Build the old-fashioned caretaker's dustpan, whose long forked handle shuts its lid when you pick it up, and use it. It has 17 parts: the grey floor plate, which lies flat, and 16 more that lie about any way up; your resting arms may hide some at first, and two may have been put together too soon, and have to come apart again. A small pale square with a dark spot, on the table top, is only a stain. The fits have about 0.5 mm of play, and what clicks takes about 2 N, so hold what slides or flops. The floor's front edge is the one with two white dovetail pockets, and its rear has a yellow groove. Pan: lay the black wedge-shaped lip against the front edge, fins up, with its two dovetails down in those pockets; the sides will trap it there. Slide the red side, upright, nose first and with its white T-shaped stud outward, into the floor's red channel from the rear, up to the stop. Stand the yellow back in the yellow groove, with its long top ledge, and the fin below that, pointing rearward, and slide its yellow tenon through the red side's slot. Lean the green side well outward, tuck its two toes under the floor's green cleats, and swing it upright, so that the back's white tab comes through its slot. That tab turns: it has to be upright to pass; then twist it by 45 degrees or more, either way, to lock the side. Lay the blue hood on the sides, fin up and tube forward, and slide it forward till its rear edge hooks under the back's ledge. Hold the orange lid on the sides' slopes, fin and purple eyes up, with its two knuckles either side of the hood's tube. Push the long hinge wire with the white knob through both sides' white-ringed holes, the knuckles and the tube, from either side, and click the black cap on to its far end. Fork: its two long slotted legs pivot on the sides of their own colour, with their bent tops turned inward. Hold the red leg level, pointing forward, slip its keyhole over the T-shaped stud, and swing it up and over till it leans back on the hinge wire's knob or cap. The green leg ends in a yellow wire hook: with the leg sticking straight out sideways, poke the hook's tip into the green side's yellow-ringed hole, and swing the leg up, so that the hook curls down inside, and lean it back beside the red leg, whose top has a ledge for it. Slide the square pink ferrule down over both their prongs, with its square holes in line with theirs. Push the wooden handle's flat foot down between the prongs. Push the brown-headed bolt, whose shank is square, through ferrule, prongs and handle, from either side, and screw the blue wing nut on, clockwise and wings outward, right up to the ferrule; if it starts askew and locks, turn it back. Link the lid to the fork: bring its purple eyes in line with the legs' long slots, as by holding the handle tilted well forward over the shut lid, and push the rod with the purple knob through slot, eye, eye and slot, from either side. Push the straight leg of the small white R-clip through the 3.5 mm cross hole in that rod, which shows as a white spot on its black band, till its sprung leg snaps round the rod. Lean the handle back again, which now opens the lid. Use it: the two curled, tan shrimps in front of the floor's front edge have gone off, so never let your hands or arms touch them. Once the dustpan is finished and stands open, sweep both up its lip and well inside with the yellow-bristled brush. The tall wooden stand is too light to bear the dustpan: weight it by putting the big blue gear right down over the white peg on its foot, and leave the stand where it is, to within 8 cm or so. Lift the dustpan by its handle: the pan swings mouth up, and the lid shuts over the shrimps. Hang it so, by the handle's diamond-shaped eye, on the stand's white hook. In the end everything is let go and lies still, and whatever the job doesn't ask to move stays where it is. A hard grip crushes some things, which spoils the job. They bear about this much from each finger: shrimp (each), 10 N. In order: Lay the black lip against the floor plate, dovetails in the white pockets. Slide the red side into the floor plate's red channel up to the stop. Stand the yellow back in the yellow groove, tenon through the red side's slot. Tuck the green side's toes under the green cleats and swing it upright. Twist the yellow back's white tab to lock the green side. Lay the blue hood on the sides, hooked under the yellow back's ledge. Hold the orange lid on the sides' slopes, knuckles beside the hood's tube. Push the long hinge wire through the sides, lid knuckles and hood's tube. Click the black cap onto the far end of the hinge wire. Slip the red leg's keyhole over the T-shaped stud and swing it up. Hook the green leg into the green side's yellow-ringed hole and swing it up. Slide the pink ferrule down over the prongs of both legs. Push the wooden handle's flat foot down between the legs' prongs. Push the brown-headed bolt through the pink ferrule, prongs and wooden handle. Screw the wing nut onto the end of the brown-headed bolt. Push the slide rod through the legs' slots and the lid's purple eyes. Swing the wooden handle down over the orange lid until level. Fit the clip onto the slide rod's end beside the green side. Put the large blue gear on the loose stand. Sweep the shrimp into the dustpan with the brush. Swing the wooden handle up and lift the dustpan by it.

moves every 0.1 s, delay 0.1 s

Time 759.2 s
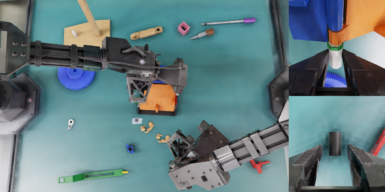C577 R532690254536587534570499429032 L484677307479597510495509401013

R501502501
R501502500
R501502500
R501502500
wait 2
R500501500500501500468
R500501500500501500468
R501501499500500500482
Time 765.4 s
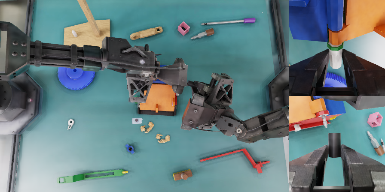C577 R530669300459561568527437573015 L484677307479597510495509401013

R505513507505492493490
R505513506504493494490
R505515506504492493490
R505516507504492492490
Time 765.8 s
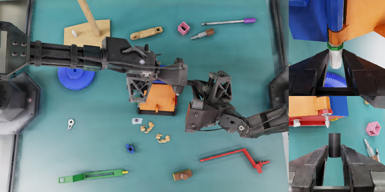C577 R530670302454560566514432572015 L484677307479597510495509401013

R506515507504494493490
R506513505503497495490
R506511504502499496490
R506511503501500497490
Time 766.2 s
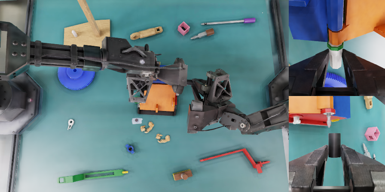C577 R530671303452559565507429570015 L484677307479597510495509401013

R506512503501500496490
R506511503501500497490
R505509503
R503505502
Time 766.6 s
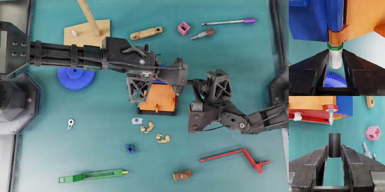C577 R531673303453560565505428570015 L484677307479597510495509401013

R501503501
hold
hold
hold
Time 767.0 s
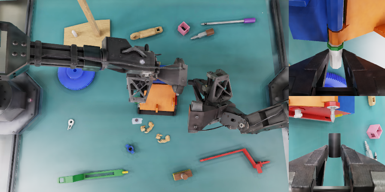C577 R531674303453560565505428569015 L484677307479597510495509401013

hold
R498501500
R495502501
R492502501
R491501501
R491499499
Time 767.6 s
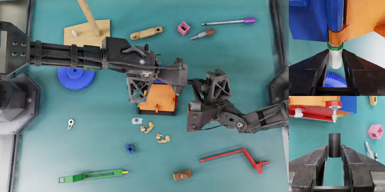C577 R531676304454560565504428569015 L484677307479597510495509401013

R493498499
R495497499
R495497499
R495497498
R495497499
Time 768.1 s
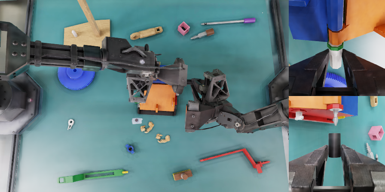C577 R530676304454560565504428569015 L484677307479597510495509401013

R496498499
R498498499
hold
hold
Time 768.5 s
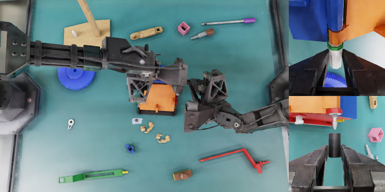C577 R529675304453560565505428569015 L484677307479597510495509401013

hold
R498499500
R497499500
R496499501
R496500501
R495501500
R495500501
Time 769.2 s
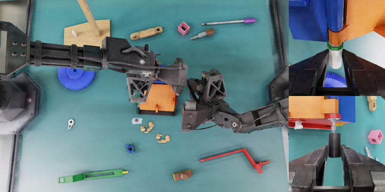C577 R527675304453560565506429570015 L484677307479597510495509401013

R497500500
hold
hold
hold
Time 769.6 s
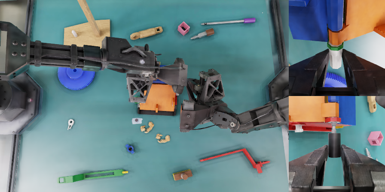C577 R526675304453560565506429570015 L484677307479597510495509401013

hold
hold
hold
R497500500
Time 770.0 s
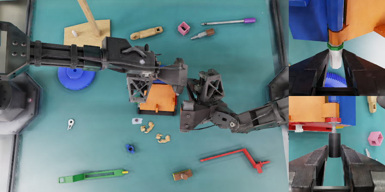C577 R526675304453560565505428570015 L484677307479597510495509401013

R494500501
R495500500
R494500500
R492500501
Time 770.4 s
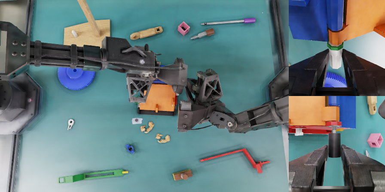C577 R525675304454560565505428569015 L484677307479597510495509401013

R494500500
R494499500
R493500501
R494499501
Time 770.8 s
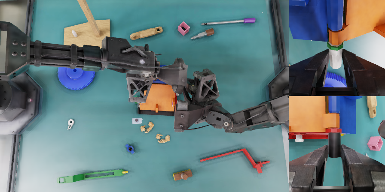C577 R523675304454560565505428569015 L484677307479597510495509401013

R496499500
R497499500
R497499500
R497499499
R497499500
R497499500
R497499499
R497499499
R497499499
R497499500
R497499499
R497499499
R497499500
R497498500
R497499499
R499499499
R500500500500500500490 L500499501
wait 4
R500500500500500500518
R500500500500500500518
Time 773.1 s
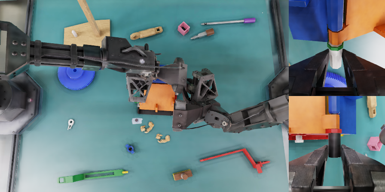C577 R522675305454560566505428569016 L484677307478597510496509401013

R500500500500500500514
L498500501
L498500500
L498500500
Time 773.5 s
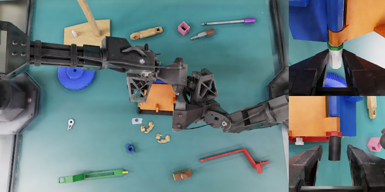C577 R522675304454560566505428569032 L484677307479597510496509401013

hold
R505495495
R508490490
R511485484
R513481480
R510486486
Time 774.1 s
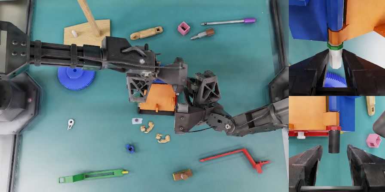C577 R524672302455560566505428569032 L484677307479597510496509401013

R506493493
R504497498
R504498499
R503498499
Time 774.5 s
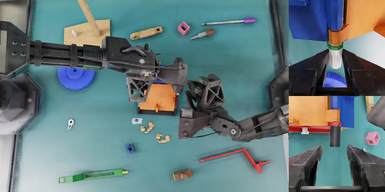C577 R525670299455560566505428569032 L484677307479597510496509401013

R503498499
R503499499
R502500499
hold
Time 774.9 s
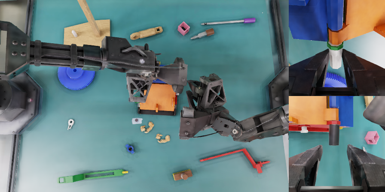C577 R526670299455560566505428569032 L484677307479597510495509401013

hold
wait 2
L500500499500500500514
L500500500500500500514
L500500500500500500511
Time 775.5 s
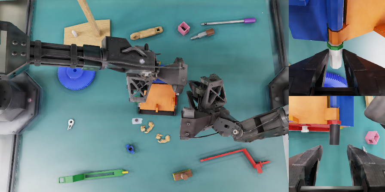C577 R526670299454560566505428569032 L484677307479597510495509401024

hold
hold
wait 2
L502492499
L504484498
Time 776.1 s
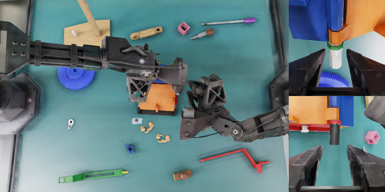C577 R526670299454560566505428569032 L484677307478597510495509401026

L507476498
L509473496
L507481496
L506490496
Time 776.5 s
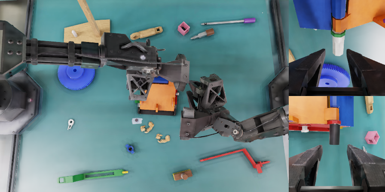C577 R526670299454560566505428569032 L485670307477597510496509401026

L505495497
L504497498
L504497498
L504497498
L504498499
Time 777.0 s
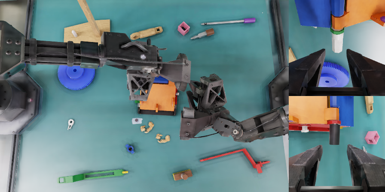C577 R526670299454560566505428569032 L485669306478597510496509401026

L502499499
hold
hold
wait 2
R505500497502495495489
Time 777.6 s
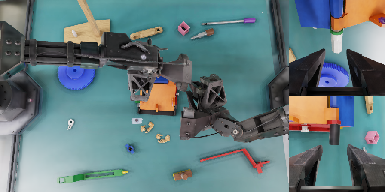C577 R526670299454560566505428569032 L486668306479597510496509401026

R508500492503489491489
R512501489504485487493
R513502487504484486500
R513503488504484487500
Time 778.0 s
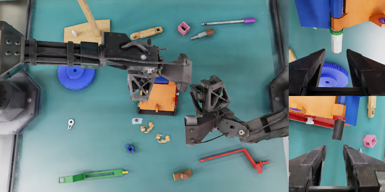C577 R528669297453562562488425565021 L486668306479597510496509401026

R513503488504483487500
R514504489505483487500
R513504488505483487500
R513505488505482487500
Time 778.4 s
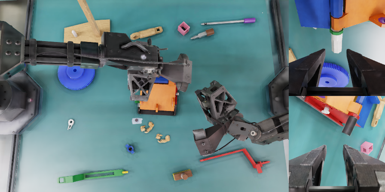C577 R532669293450567556463426555021 L486668306479597510496509401026

R513506488504482487500
R512506488504482488500
R512505488505482489500
R512506488505481489500
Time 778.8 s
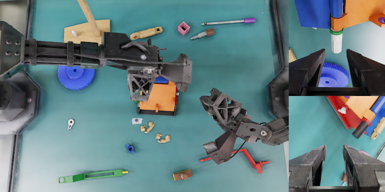C577 R535670288448571548439430537021 L486668306479597510495509401026

R512506488505481489500
R512507488505481489500
R512507488505481490500
R512507489505481490500
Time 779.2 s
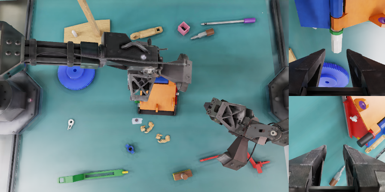C577 R538670285447574541425436519021 L486668306479597510495509401026

R511507489506481490500
R511508489506481491500
R511508488506480491500
R511508488505480491500
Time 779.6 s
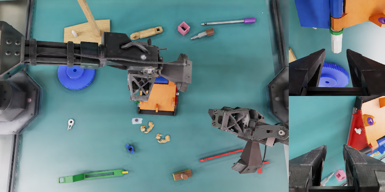C577 R540671280446577533417444495021 L486668306479597510495509401026

R511508488505480492500
R510508488505480492500
R511508488506480492500
R510508488506480493500
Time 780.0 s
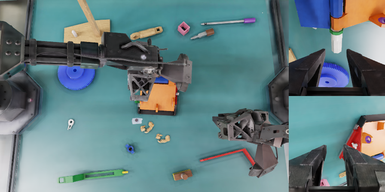C577 R543672276445580525417453469021 L486668306479597510495509401026

R511508488506480494500
R510508487506479494500
R510508487506479494500
R510508488506479494500
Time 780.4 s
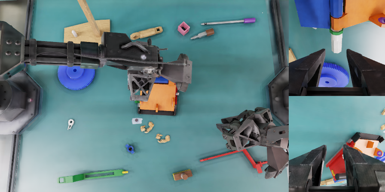C577 R545674271444581517426461446021 L486668306479597510495509401026

R510508488506479495500
R510508488506479495500
R510508488506479495500
R510508488506479496500
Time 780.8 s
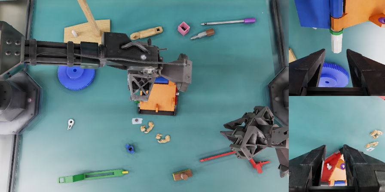C577 R547675266445583508442469425021 L486668306479597510495509401026

R509507487506479497500
R509508487506478497500
R509508487506478497500
R509507488506478498500
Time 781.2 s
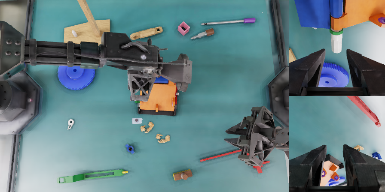C577 R549675261445584500464476410021 L486668306479597510495509401026

R509507488506479498500
R509507488506479499500
R510508487506479499500
R508507492504486499500
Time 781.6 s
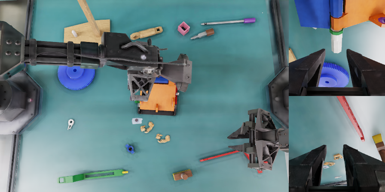C577 R552676256446584491489483402021 L486668306479597510495509401026

R506506493504488499500
R506506493504487499500
R506506492505486499500
R507507493504487499500
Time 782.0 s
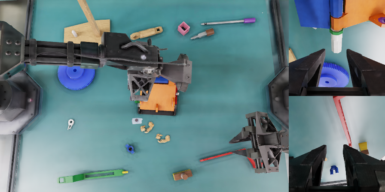C577 R554677252447584486508488401021 L486668306479597510495509401026

R507506492504487500500
R506506493504486500500
R505506495503490500500
R504506498502496499500
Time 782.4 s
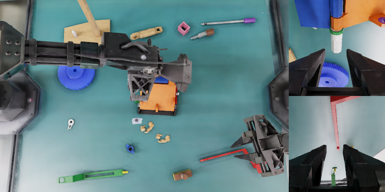C577 R555677249448584482522492403021 L486668306479597510495509401026

R503506500
R503506501
R503506502
R503506501
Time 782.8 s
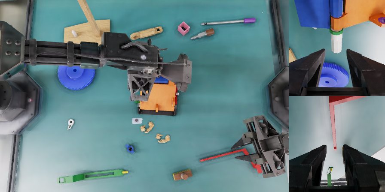C577 R555677249448583481524493403021 L486668306479597510495509401026

R502505501
R502504501
R501502501
hold
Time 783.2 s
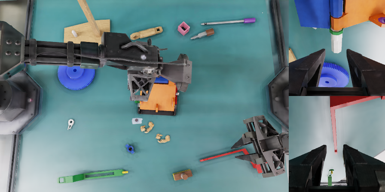C577 R556678249449584482524493403021 L486668306479597510495509401026

hold
hold
R496507499
R492514498501499500500
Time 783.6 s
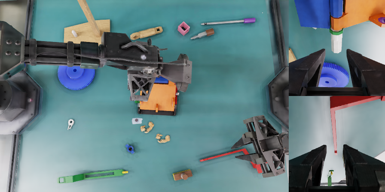C577 R556679249450584482524493403021 L486668306479597510495509401026

R493512498
R492509499
R491508498
R491506498
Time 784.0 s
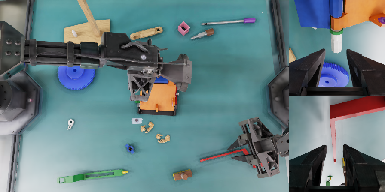C577 R554684249451585482525494403021 L486668306479597510495509401026

R492504497500500501500
R491503497
R491502497
R491502497
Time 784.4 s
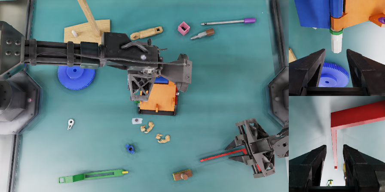C577 R553687248451585483525495403021 L486668306479597510495509401026

R491502497
R491502497
R492499497
R493497498
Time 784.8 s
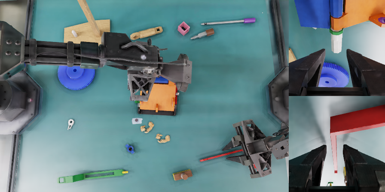C577 R552689248451585483525495403021 L486668306479597510495509401026

R494496498
R494496498
R494496499
R494496498
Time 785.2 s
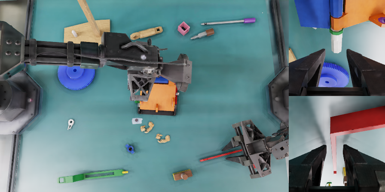C577 R552689248451585483526495404021 L486668306479597510495509401026

R496497499
R497498499
R498498500
hold
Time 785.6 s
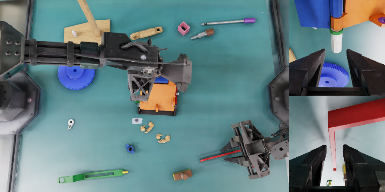C577 R551688247450585482525495403021 L486668306479597510495509401026

hold
hold
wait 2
R500499500500500500479
R500499500500500500479
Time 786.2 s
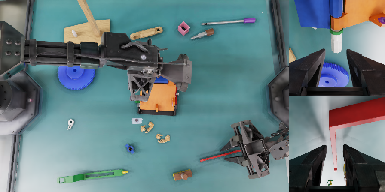C577 R551688248450585482525495403008 L486668306479597510495509401026

R500500500500500500492
R499500500
hold
hold
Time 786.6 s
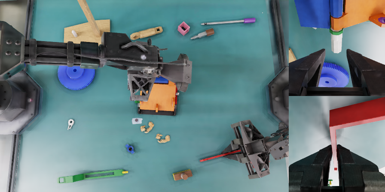C577 R550688248450585482525495403004 L486668306479597510495509401026

R501492499
R500484499
R500477499
R500475500497504499496
